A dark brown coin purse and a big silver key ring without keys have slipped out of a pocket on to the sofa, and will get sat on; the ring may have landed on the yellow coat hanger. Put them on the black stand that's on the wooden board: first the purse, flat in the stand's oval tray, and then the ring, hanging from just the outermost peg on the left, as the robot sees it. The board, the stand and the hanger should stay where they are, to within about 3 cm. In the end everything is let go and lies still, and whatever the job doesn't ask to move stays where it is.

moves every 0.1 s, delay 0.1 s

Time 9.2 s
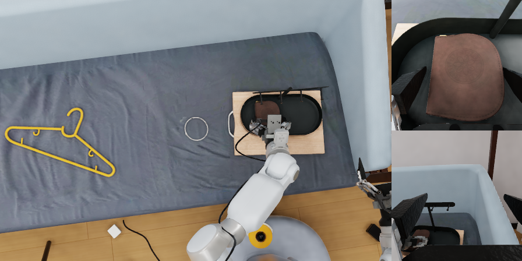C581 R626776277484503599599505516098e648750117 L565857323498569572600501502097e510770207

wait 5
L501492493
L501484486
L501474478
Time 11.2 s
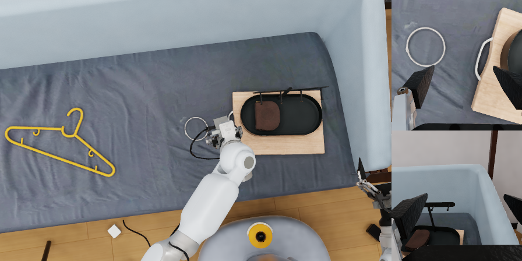C581 R626776277484503599599505516098e648750117 L515844305489592538594497533062e479764198

L428512500487487498463e480479518
L445519501491490498462e483480518
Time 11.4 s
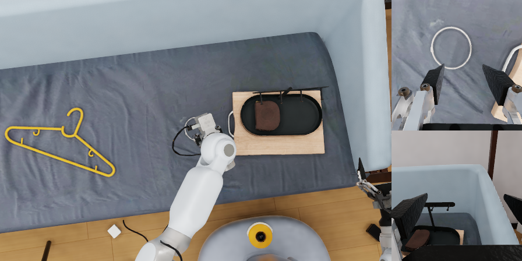C581 R626776277484503599599505516098e648750117 L502847304489595528591498542038e476761200

L455525502495494501477
L479528498497497500490
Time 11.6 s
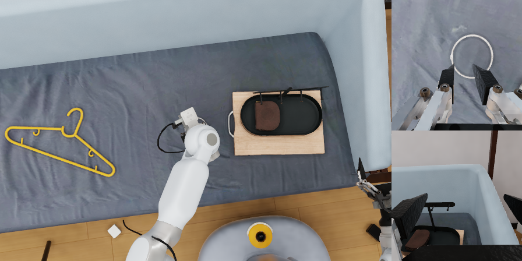C581 R626776277484503599599505516098e648750117 L493851305488596524589500546017e474758203

L492525498
L499514500e498494509
